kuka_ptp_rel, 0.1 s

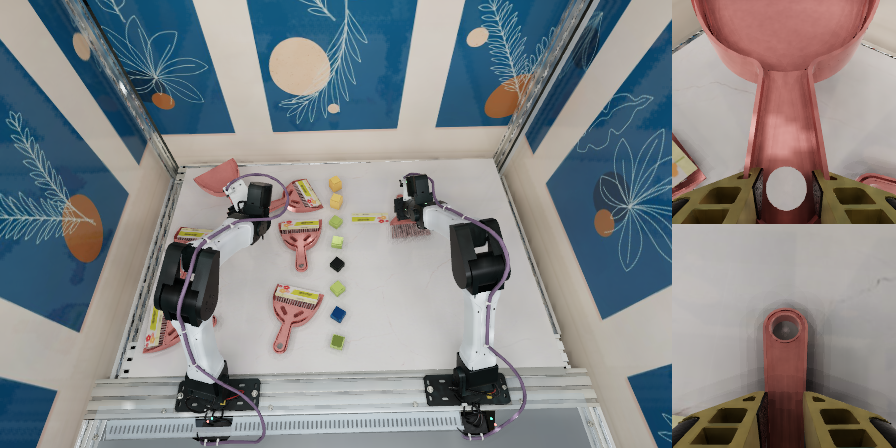R joints 10 124 82 -7 3 5, 541 -216 24, 64 7 -76, 9 -100 -1, 17. L joints -14 111 72 -6 -38 -34, 496 286 103, 69 47 -56, 58 -82 3, 24. Camera -140 6 974, 55 0 -84, -2 -100 -1

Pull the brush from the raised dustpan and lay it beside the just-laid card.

R: PTP_REL {A1 -0.02, A2 0.14, A3 -0.25, A4 0.57, A5 -0.03, A6 -0.20}
R: GRIP(0.0)
L: PTP_REL {A1 0.00, A2 2.14, A3 0.18, A4 0.47, A5 0.16, A6 -1.44}
L: GRIP(0.0)
